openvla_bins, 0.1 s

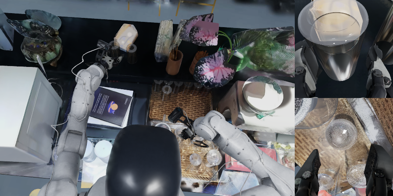R 180 156 1126, -26 21 94, 66 -68 33, 69. L -167 -243 1259, 46 -65 60, 88 44 -19, 71. Camera 1276, 2 -43 -90

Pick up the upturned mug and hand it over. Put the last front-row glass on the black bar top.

128 128 128 128 128 128 148 126 136 121 127 127 129 152
